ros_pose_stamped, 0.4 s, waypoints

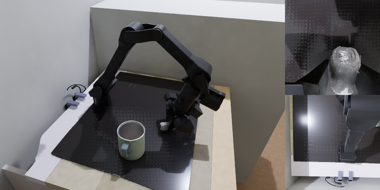R 303 -51 26, -34 -14 -93, 43 -90 -3, 26. Camera 374 -613 566, -24 78 -58, 95 30 0
pose: {position: {x: 0.3034, y: -0.0510, z: 0.0259}, orientation: {x: 0.957, y: 0.221, z: -0.186, w: 0.030}}
gripper: {position: 0.0262}

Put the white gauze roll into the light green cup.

pose: {position: {x: 0.3053, y: -0.0504, z: 0.0579}, orientation: {x: 0.956, y: 0.224, z: -0.184, w: 0.033}}
gripper: {position: 0.0263}
